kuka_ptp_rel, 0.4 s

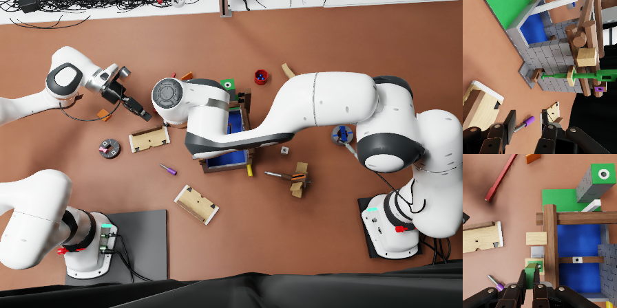R joints 59 34 15 -79 -25 116 78, 299 154 237, 26 1 -97, 7 -100 0, 12. L joints -109 -78 105 -128 23 115 14, 389 316 132, -50 -72 -48, -36 -34 87, 35. Camera -165 28 1171, 35 -1 -94, -6 -100 -1

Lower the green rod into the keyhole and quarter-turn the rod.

R: PTP_REL {A1 0.08, A2 0.04, A3 -0.11, A4 -0.02, A5 0.04, A6 0.06, A7 -0.01}
R: GRIP(0.0)
L: GRIP(35.8)
